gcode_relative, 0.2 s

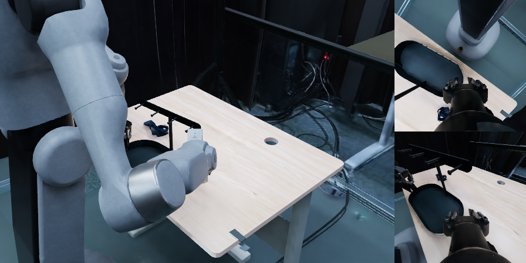R 389 -126 26, 49 53 -69, 74 -68 0, 39. L 269 127 28, 0 -1 -100, -59 81 0, 36. Camera -279 -893 816, 56 64 -53, 75 -66 0

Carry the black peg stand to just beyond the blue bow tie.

T1 G91 G1 X1.0 Y1.3 Z-4.3 A0.0 B0.0 C0.0 S39.8
T2 G91 G1 X0.5 Y0.0 Z-5.0 A0.0 B0.0 C0.0 S36.4
